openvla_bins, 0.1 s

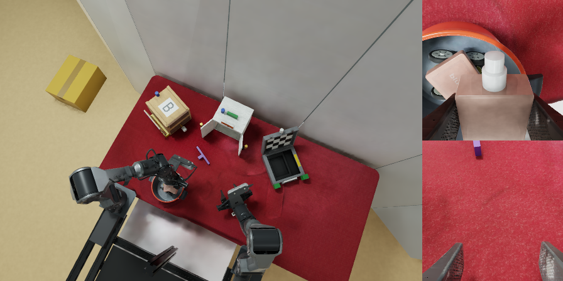R 79 223 1235, -31 -48 82, 90 -41 10, 57. L -158 182 1176, 11 43 90, 88 38 -29, 49. Camera 1290, -1 -27 -96

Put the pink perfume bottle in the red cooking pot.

128 128 128 128 127 129 144 125 129 128 129 123 129 97
